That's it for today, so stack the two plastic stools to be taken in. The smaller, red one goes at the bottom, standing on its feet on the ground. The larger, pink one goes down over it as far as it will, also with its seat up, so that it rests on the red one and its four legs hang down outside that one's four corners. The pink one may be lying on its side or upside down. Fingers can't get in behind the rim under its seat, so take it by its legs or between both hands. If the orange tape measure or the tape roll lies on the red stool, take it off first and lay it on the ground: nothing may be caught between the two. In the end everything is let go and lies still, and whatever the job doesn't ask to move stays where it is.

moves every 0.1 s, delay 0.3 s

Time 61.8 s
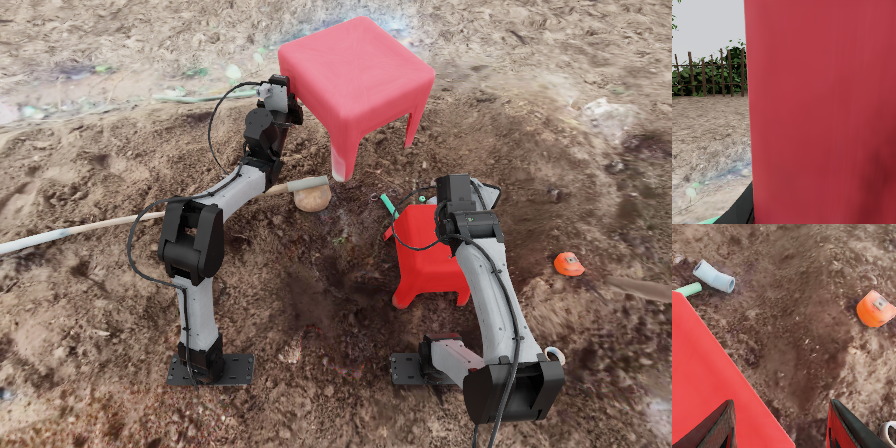C558 R581667354561568540574469441046 L470631441521473594598500478016

R524494481499509504500
R524495480499510505500
R527497478498511506500
R523497482498509505500
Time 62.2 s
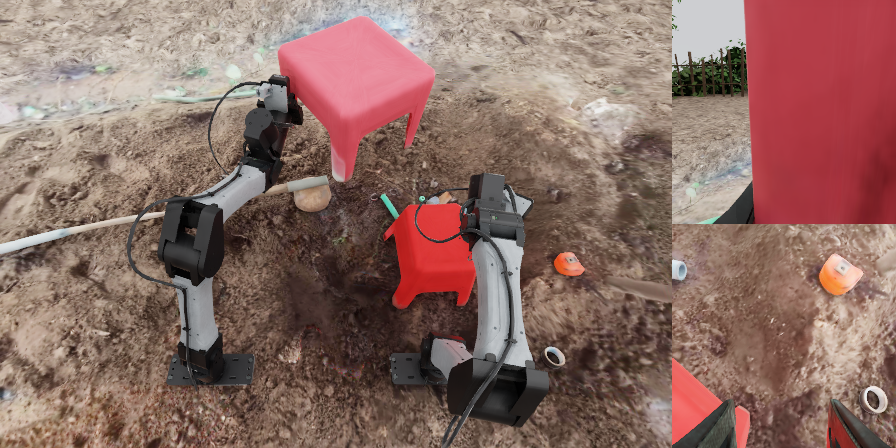C558 R592667346562574527564471429046 L470631441521473594598500478016

R523498481499509505500
R525498478499511505500
R521497481499509504500
R522498481499509504500
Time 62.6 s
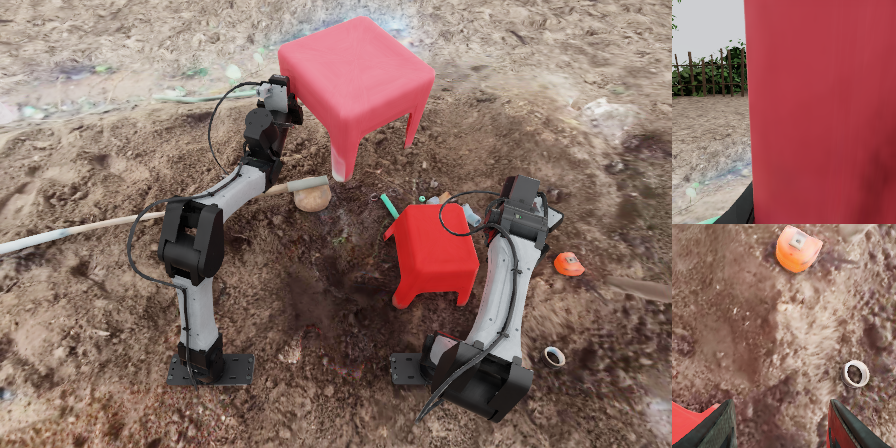C558 R601668338560578514553474419046 L470631441521473594598500478016

R525498478500511505500
R523498480500509504500
R523498480500509505500
R525498478501510505500
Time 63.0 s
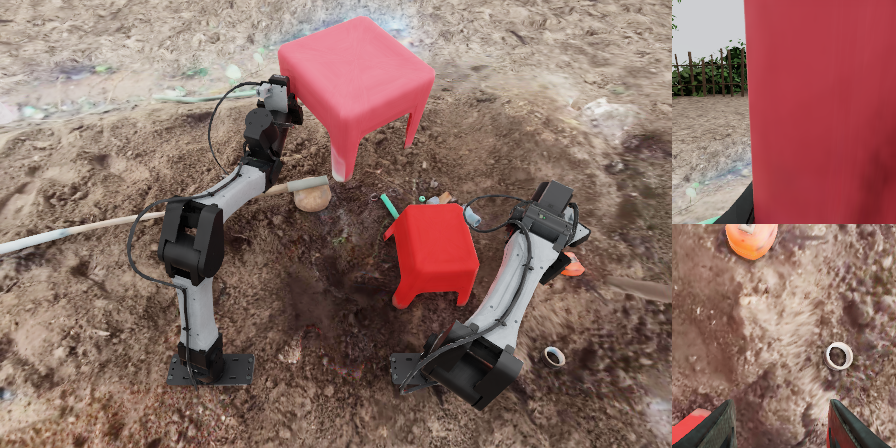C558 R609669330557582503539476411046 L470631441521473594598500478016

R524498479501509504500
R524499478502509504500
R526498476502509504500
R528499475502509504500
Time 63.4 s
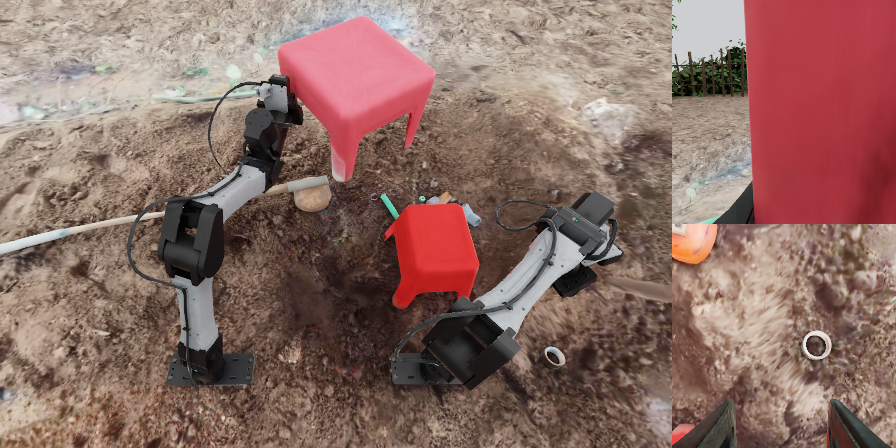C558 R618670322551586494524479405046 L470631441521473594598500478016

R528500475503508505500
R529500475503507504500
R529499476504507503500
R522499483503504502500
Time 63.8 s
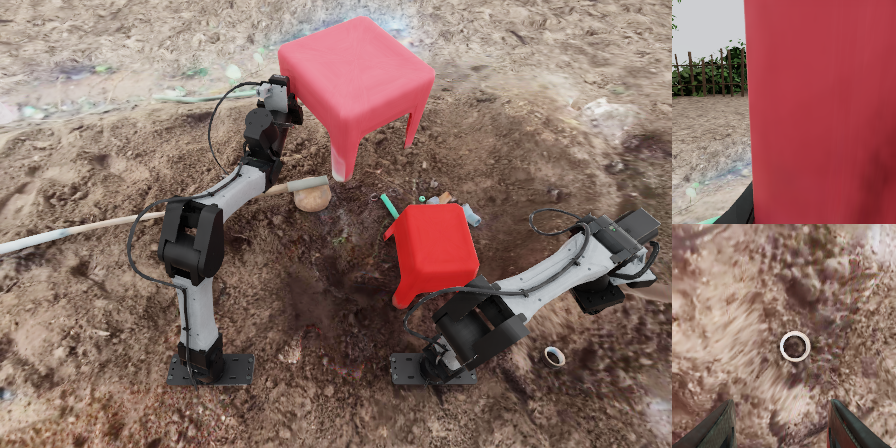C558 R627672313544589488509482402046 L470631441521473594598500478016

R519498486503502501500
R518497488503500501500
R518497488502500500500
R515497490502499500500
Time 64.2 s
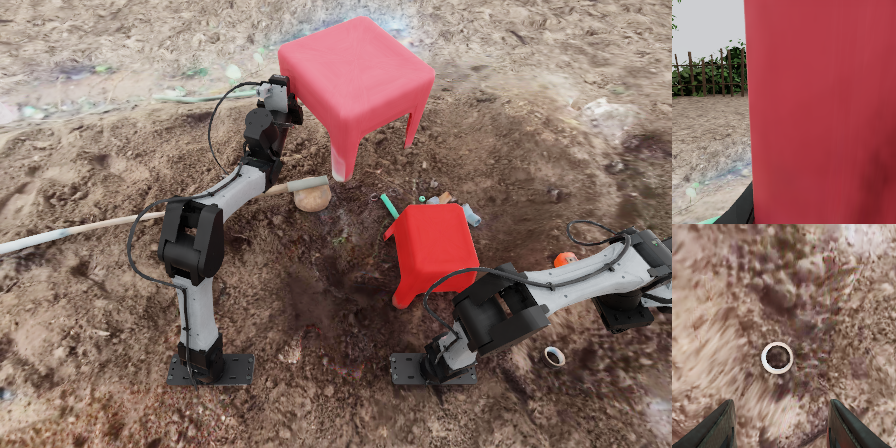C558 R636674304537592485496486401046 L470631441521473594598500478016

R512497492501499500500
R512495493
R510496495501498499500
R509497494
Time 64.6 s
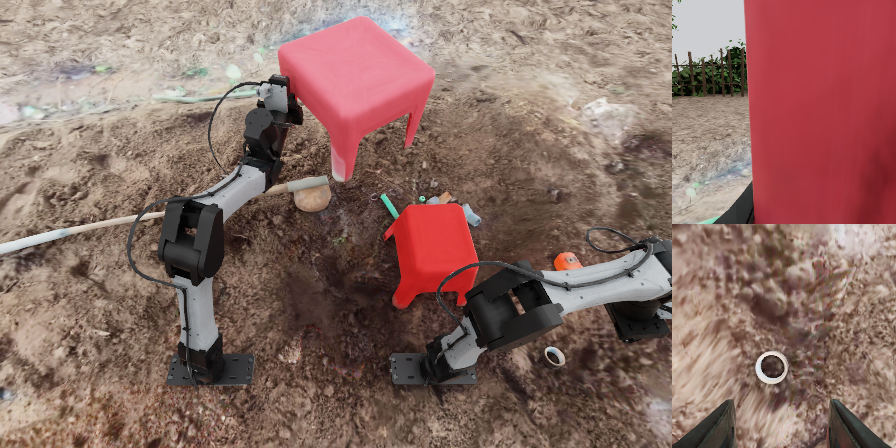C558 R640674300535593486491488401046 L470631441521473594598500478016

R509496494501498499500
R510496495500498499500
R509496497
R506496498500497499500
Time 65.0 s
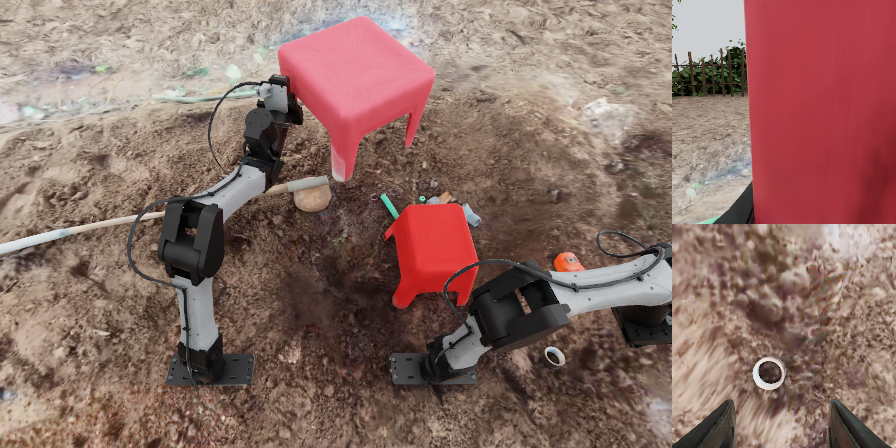C558 R643675298534593487489490401046 L470631441521473594598500478016

R505495499500497499500
R504494499500497499500
R504495500499496499500
R503496500499496499500
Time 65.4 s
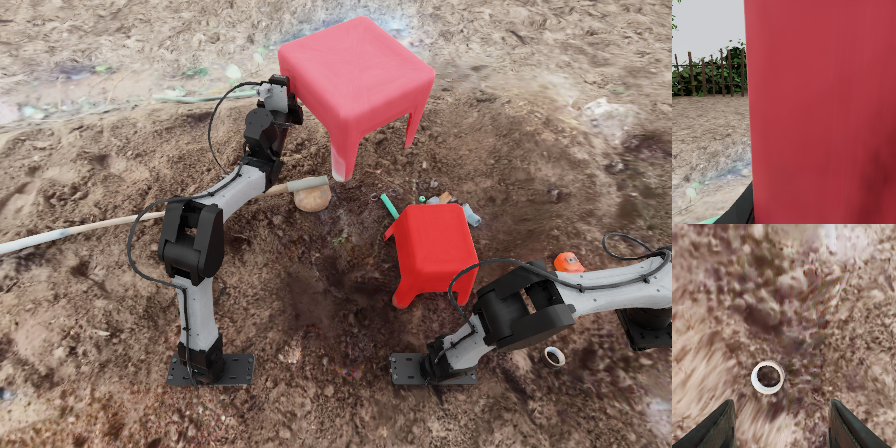C558 R644675297533593487487490401046 L470631441521473594598500478016

R503497500499497499500
R502498500
R502498500
hold
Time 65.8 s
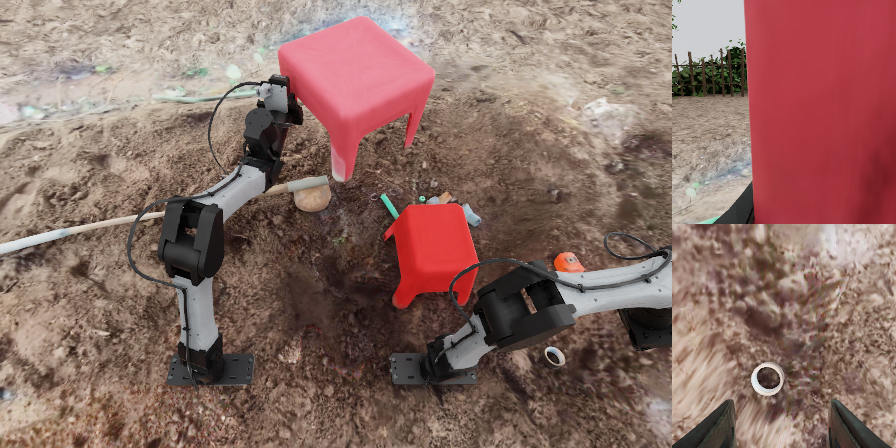C558 R645674297534593487489490401046 L470631441521473594598500478016

hold
hold
hold
L515501494500503500490
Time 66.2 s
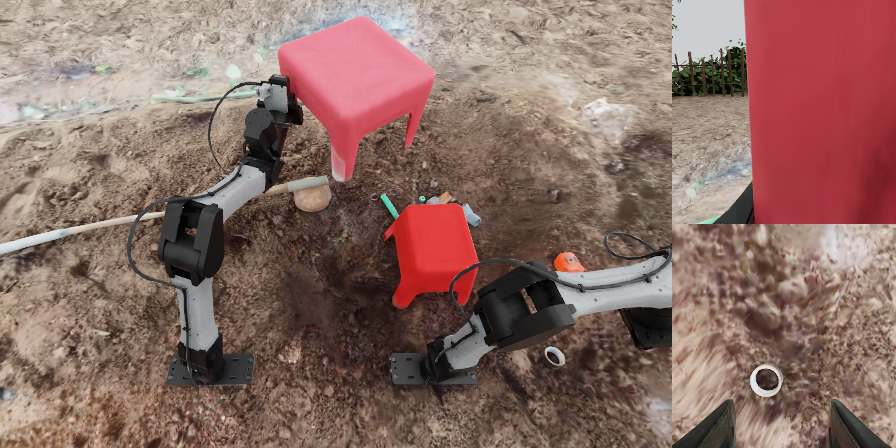C558 R645674297534593487491490401046 L470631441521473594598500478016

L529501488500506500490
L537502485500507500490
L545503480500509500490
L546504478500510501490
L541505479499509501490
L539507479499508501490
